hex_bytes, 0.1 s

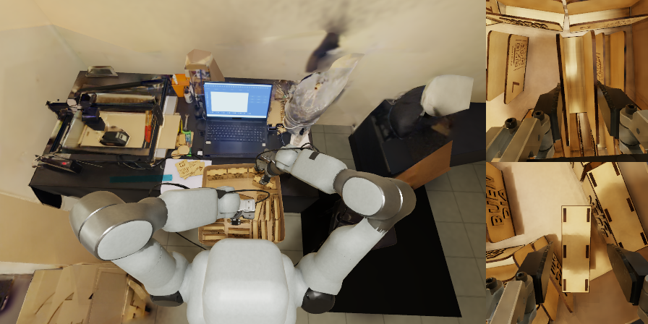R 111 1034 353, -19 98 9, 43 0 90, 51. L -2 1002 161, 11 99 0, -4 1 -100, 29. Camera 1158, 2 92 39, 100 -2 0

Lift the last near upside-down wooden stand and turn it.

7F78028438008008007A77FE808847800800800D0D
